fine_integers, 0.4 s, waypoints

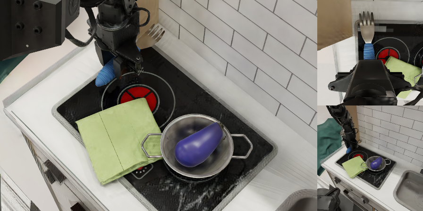R 289 173 49, -1 1 -100, 3 -100 -1, 24. Camera 38 -175 649, 35 37 -86, 72 -69 0
28947,17340,4884,-31326,-496,152,2363

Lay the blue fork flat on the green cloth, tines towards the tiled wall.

24300,13523,4728,-31388,-371,58,0
